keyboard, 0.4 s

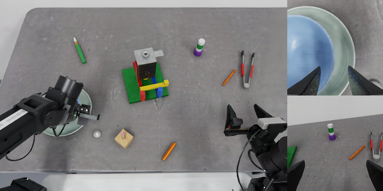R 297 571 254, -13 22 97, 98 16 9, 84. L -216 633 270, -5 91 42, 98 14 -17, 35. Camera 713, 0 89 46, 100 0 0

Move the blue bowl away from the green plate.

L> a1 f11 w6 x1
